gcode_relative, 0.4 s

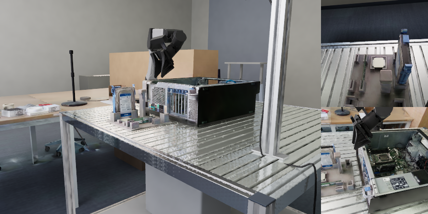R 468 8 209, 50 -63 -59, -82 -56 -10, 46. Camera 1677 -135 283, -98 12 -18, 12 99 0

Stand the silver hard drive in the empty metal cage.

G91 G1 X5.4 Y-45.2 Z-0.8 A-5.2 B-1.9 C-1.6 S46.3
